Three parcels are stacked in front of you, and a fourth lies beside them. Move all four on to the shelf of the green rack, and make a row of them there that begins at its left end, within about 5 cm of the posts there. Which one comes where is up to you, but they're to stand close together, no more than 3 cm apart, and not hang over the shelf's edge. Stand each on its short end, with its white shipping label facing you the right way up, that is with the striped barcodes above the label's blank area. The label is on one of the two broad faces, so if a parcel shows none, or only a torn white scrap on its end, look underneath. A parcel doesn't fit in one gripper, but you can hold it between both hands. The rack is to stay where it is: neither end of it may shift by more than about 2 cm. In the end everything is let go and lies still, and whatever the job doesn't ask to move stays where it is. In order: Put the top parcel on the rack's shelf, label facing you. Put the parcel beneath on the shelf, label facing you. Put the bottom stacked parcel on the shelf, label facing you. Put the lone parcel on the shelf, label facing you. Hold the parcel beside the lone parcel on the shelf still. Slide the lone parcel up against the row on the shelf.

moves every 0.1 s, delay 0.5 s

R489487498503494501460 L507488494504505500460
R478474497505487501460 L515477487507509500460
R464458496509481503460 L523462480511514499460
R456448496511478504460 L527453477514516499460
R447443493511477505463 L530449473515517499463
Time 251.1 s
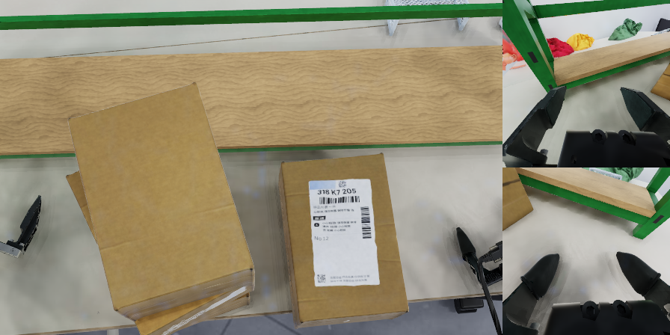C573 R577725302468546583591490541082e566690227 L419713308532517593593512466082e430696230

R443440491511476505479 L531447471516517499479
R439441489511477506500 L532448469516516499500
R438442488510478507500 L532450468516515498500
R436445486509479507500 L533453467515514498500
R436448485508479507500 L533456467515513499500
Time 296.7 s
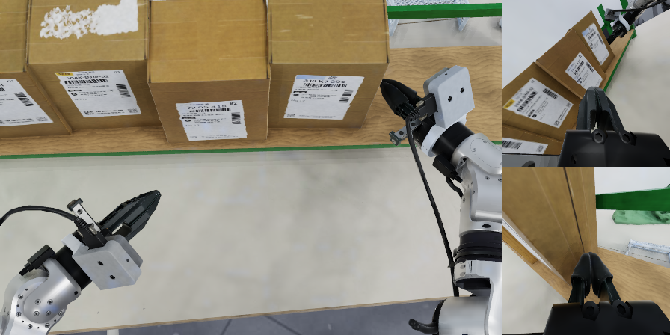C573 R540700339437524574578518560000e558680259 L472686298569512571551562440000e422687226

R512493459507498499540 L467501499498495495540
R509485456509497499540 L464498500498495494540
R510483453510497498538 L465497500499495494538
R509482451511497498524 L467497500499495495523
R508482454511497497508 L472499500499495496508
R508483457511498497500 L476499500499496497500
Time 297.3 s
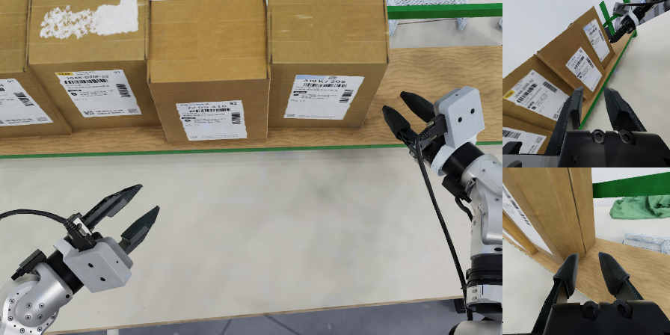C573 R544703330438525575579516560043e563683250 L466688297567513573555558439043e422687223

R506484465509498497500 L483499500499497497500
R505487470508498497500 L487499500499498498500
R503490483505499498500 L492499501
R503494492503500499500 L495499501
R502497498 L497499501
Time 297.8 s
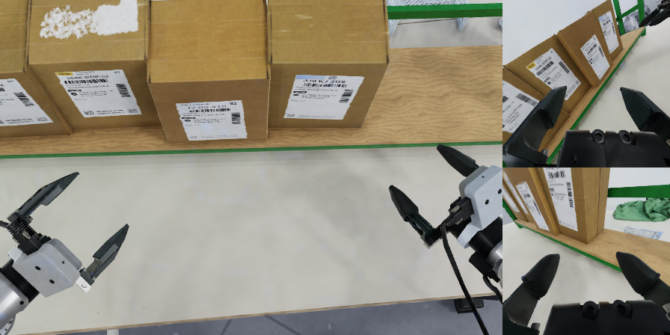C573 R549700308437520575577507563081e570684229 L454689296563511577562551441081e422686219

R503500499 L498498501
R503501498 L498498501
R504501498 L498498501
R503501499 L498499500
L499499500
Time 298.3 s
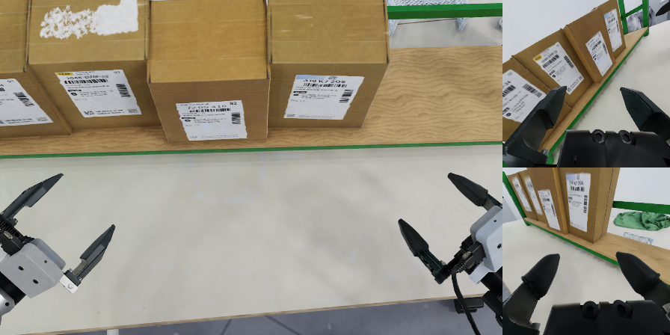C573 R549697300436517575576501565081e571682220 L451689296563511577564549441081e422685218

hold
hold
hold
hold
hold
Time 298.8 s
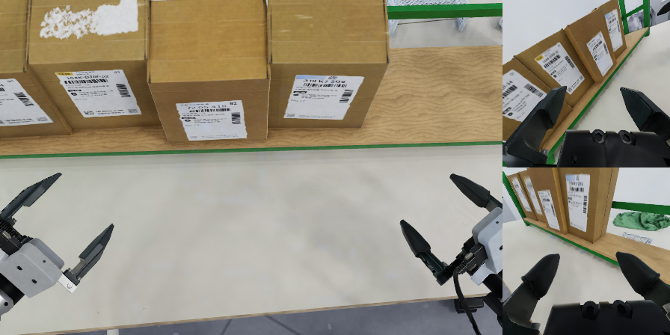C573 R550697300436517575576501565081e571682220 L451688296562511578564550442081e422685218

hold
hold
hold
hold
hold
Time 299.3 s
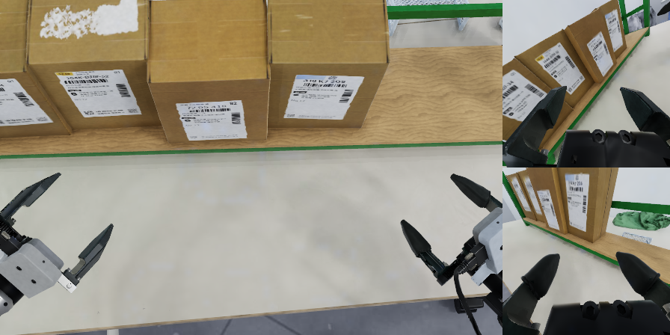C573 R550697300436517575577501564081e571682220 L451688296562511578564550442081e422685218

hold
hold
hold
hold
hold
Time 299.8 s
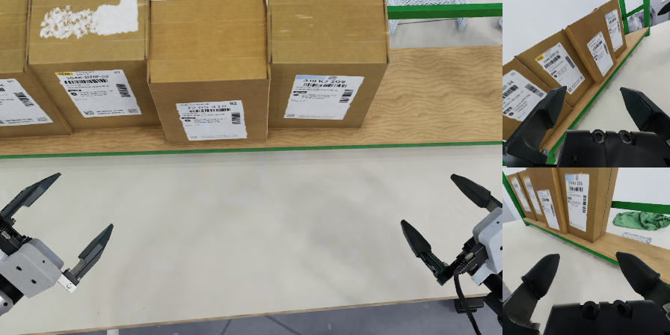C573 R550697300436517575577501564081e571682220 L451688296562511578564550442081e422685218

done
